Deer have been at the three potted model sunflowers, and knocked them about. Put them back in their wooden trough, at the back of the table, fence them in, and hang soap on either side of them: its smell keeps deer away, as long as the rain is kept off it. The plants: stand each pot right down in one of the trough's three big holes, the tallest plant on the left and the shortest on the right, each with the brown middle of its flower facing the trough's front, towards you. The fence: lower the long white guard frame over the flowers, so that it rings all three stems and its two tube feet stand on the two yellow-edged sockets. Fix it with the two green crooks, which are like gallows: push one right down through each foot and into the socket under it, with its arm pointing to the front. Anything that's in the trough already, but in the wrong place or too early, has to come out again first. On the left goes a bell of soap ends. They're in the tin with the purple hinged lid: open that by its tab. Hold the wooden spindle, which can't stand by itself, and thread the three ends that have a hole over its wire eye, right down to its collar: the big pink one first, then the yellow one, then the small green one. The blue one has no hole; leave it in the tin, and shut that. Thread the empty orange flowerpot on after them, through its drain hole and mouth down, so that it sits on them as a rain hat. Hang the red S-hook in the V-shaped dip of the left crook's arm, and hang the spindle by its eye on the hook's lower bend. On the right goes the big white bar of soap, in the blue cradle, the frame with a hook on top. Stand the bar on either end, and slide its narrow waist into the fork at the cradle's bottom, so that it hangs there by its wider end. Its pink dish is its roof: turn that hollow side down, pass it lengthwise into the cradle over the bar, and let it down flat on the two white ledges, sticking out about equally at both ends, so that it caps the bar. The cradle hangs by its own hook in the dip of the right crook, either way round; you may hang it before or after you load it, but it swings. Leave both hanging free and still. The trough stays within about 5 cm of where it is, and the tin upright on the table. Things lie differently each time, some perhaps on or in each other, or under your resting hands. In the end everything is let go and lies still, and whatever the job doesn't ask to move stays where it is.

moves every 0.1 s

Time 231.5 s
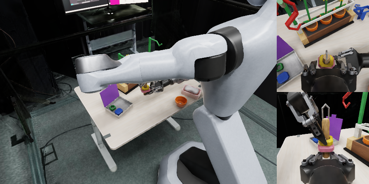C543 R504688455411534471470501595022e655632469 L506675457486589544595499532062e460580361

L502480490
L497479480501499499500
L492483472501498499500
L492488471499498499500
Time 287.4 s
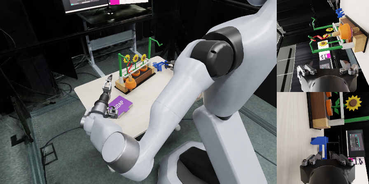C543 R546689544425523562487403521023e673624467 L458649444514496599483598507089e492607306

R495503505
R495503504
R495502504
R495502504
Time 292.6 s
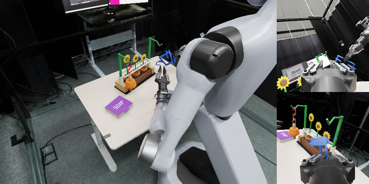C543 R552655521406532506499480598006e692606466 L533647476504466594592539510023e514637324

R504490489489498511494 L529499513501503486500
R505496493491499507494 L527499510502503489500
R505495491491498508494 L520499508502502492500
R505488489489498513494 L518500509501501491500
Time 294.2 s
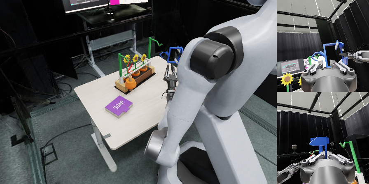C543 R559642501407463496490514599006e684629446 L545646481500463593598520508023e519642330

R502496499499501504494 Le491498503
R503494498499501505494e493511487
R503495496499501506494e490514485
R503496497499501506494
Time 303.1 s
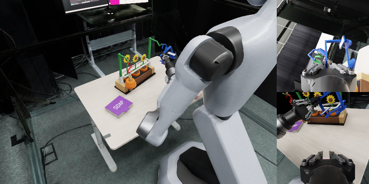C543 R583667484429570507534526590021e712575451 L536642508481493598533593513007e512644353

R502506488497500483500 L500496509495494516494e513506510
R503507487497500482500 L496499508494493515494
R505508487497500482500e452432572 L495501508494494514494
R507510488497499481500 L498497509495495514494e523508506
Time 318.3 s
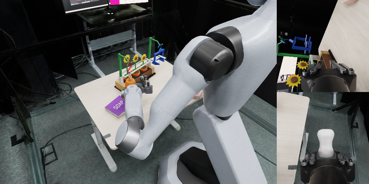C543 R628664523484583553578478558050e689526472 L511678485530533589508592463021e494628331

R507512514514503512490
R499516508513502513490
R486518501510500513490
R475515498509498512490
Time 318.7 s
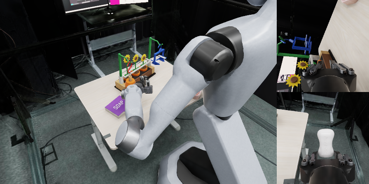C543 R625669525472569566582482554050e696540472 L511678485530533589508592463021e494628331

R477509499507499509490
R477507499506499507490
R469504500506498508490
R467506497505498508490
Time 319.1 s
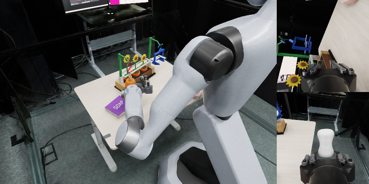C543 R613672523461558571582487556050e704561467 L511678485530533589508592463021e494628331

R479503501504499505490
R478501501504499505490
R469499500505497506490
R466502496504497507490
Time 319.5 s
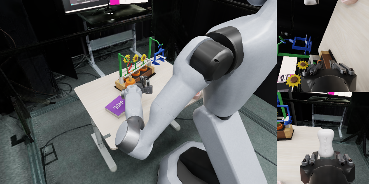C543 R599673521452549573580491559050e708581459 L511678485530533589508592463021e494628331

R478502500503498504490
R478502499503498503490
R470500498504497505490
R465502495503497506490
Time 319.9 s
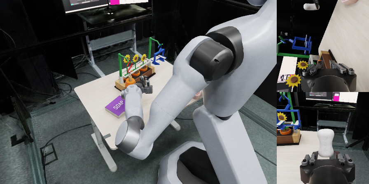C543 R588674519446542573578494562050e706595453 L511678485530533589508592463021e494628331

R477502499502498503490
R477501499502498503490
R470500497503497504490e488533487
R465502495503497505490e484537485
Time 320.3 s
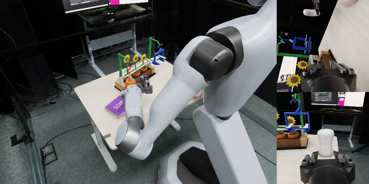C543 R577675517441538571576496565050e702606449 L511678485530533589508592463021e494628331

R478501499503499504490
R477501499503498503490
R470501497503497504490
R465501496503497505490
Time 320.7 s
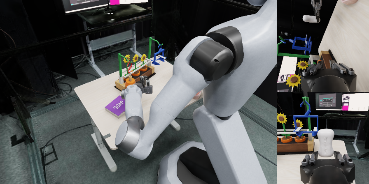C543 R564675515436530571573498568050e695618446 L511678485530533589508592463021e494628331

R477502498502498504490
R477502498502498504490
R473501498503497504490
R473501497502497504490e482521492
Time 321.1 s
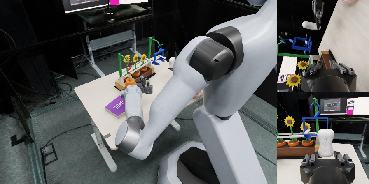C543 R552675513431524568570500571050e688626445 L511678485530533589508592463021e494628331

R480501499502498502490e485517492
R488501501502499501490
R489501501502499501490
R489501501501500502490
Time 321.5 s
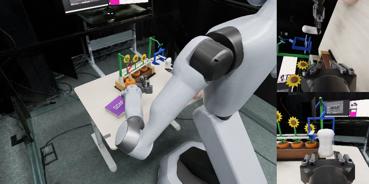C543 R546676512429521568569500572050e684631443 L511678485530533589508592463021e494628331

R490500500501499502490
R493500501
R494500501
R494500500501500501490
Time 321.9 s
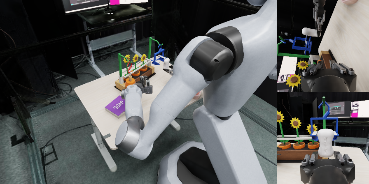C543 R544676512428519567568501573050e682632443 L511678485530533589508592463021e494628331

R494500501
R495501501501499501490
R496499501
R499500502
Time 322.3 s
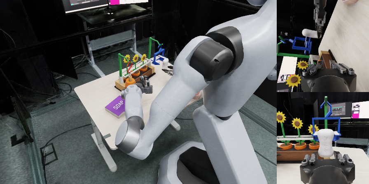C543 R542676511427518566568501574050e680634443 L511678485530533589508592463021e494628331

R499499502
R500500502
R500500502
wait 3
R498501504
R495502508500498500490
R493501510
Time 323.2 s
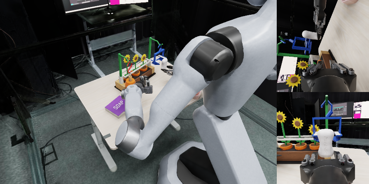C543 R540676513426517565566501575050e679634444 L511678485530533589508592463021e494628331

R493500511
R492500510
R491500509
R491500510
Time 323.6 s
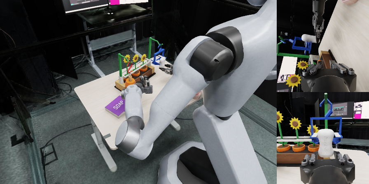C543 R536676517426517565566500575050e676635446 L511678485530533589508592463021e494628331

R491500509
R492501509
R492501509
R495501506
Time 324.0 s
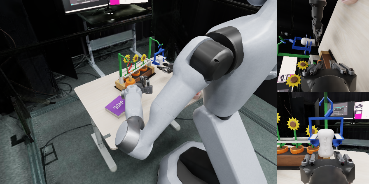C543 R533676520426517565566500575050e672637447 L511678485530533589508592463021e494628331

R495501505
R495503505
R495502505
R498502503
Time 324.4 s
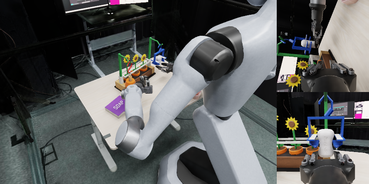C543 R531677522426517565566500575050e670638448 L511678485530533589508592463021e494628331

R499504501e497503495
R499506501e497504495
R501508501
R501507502
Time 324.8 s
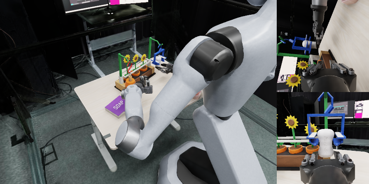C543 R530678522426517565566501575050e669639447 L511678485530533589508592463021e494628331

R500504501
hold
hold
hold
hold
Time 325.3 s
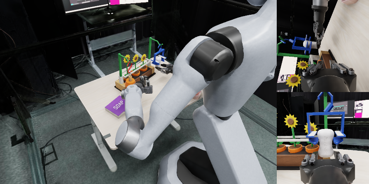C543 R530679522426518565566501575050e668639447 L511678485530533589508592463021e494628331

R500500500500500500540
R500500500500500500540
R500500499500500500535
R501501499500500499516
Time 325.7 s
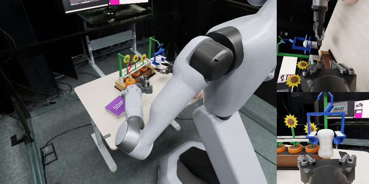C543 R530679522426517565566501575087e669639447 L511678485530533589508592463021e494628331

hold
hold
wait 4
R508498493
R516496486
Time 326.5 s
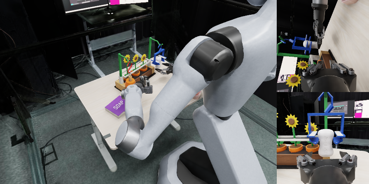C543 R533679520426518565566500575088e671638446 L511678485530533589508592463021e494628331

R523496480500500502500
R526495477500499503500
R526498478499499503500
R525499479499499505500e523490482
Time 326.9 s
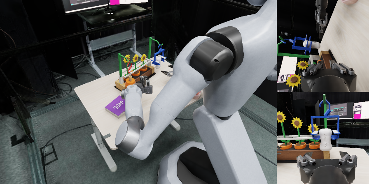C543 R543678512425515564565503576088e681633442 L511678485530533589508592463021e494628331

R526501478498499506500e522491480
R529505477498498506500
R520502486499499505500
R520504486499499503500
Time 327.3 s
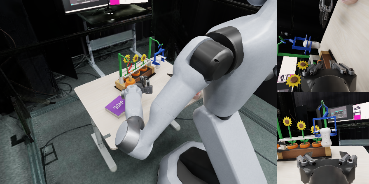C543 R552678503422510562563509577088e689629436 L511678485530533589508592463021e494628331

R525502482500499504500
R530505478500499504500
R519504485e511494483
R520504486500499501500e511494480
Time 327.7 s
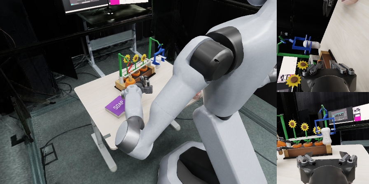C543 R560679496421506561561512578088e694625432 L511678485530533589508592463021e494628331

R525501483
R529503478501499501500
R519501485
R520504486e508493477
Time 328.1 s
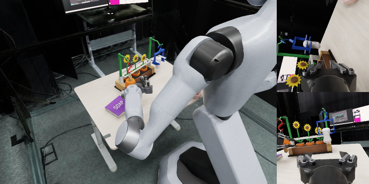C543 R570679488420504560560512579088e700620426 L511678485530533589508592463021e494628331

R525503482501500500500e510491471
R530505478501500500500
R520503487
R520508487501499498500e506492480
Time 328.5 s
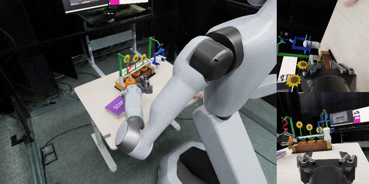C543 R579680481419503559559511580088e703616418 L511678485530533589508592463021e494628331

R525508483502499497500e506490473
R531513479501500496500
R520509487
R519512487501499497500
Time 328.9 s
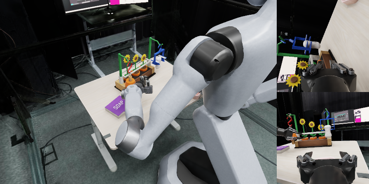C543 R587684474419505558558508581088e705612411 L511678485530533589508592463021e494628331

R521512486501498496500e497495461
R524515487500500495500
R519511491501500496500
R512507493e494499475
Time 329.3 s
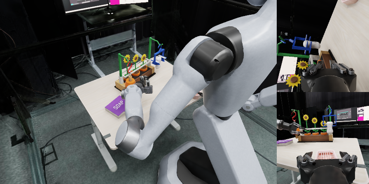C543 R595688467417509555556503583088e704610397 L511678485530533589508592463021e494628331

R512507496501500498500
R511506497501500497500
R510506497
R507504496
